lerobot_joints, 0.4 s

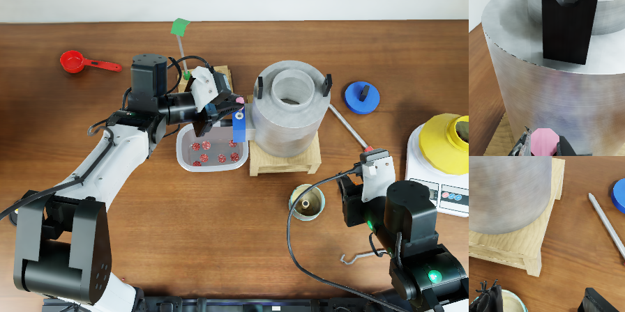R joints 15 36 27 -27 0 0, 249 -178 190, 78 22 -58, 28 -96 0, 34. L joints -10 99 62 -2 56 36, 396 39 210, 29 -90 -34, -95 -31 0, 14. Camera 30 33 898, 35 1 -94, 1 -100 -1
{"right_j1.pos": 15.3, "right_j2.pos": 36.1, "right_j3.pos": 27.4, "right_j4.pos": -26.8, "right_j5.pos": -0.3, "right_j6.pos": 0.0, "right_grip.pos": 35, "left_j1.pos": -10.1, "left_j2.pos": 98.5, "left_j3.pos": 62.4, "left_j4.pos": -1.9, "left_j5.pos": 56.4, "left_j6.pos": 35.5, "left_grip.pos": 15}

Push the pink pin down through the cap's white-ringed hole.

{"right_j1.pos": 15.3, "right_j2.pos": 36.1, "right_j3.pos": 27.4, "right_j4.pos": -26.8, "right_j5.pos": -0.3, "right_j6.pos": 0.0, "right_grip.pos": 36, "left_j1.pos": -10.1, "left_j2.pos": 99.3, "left_j3.pos": 62.3, "left_j4.pos": -2.8, "left_j5.pos": 56.1, "left_j6.pos": 35.9, "left_grip.pos": 0}
